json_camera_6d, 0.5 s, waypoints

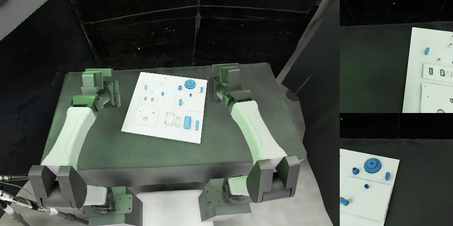R 202 -70 858, -1 -30 96, 100 -6 -1, 58. L -245 -51 858, 3 -28 96, 100 0 -3, 55. Camera 889, -2 -51 -86
{"right": {"position": [0.202, -0.070, 0.858], "rotation": [-0.056, -0.953, -0.296, 0.998, -0.056, -0.008], "gripper": 0.058}, "left": {"position": [-0.245, -0.051, 0.858], "rotation": [-0.004, -0.959, -0.282, 1.000, 0.005, -0.030], "gripper": 0.055}}

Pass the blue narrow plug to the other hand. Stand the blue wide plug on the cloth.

{"right": {"position": [0.190, -0.074, 0.930], "rotation": [0.007, -0.964, -0.264, 0.999, 0.020, -0.046], "gripper": 0.051}, "left": {"position": [-0.208, -0.076, 0.932], "rotation": [0.067, -0.961, -0.268, 0.993, 0.092, -0.079], "gripper": 0.050}}
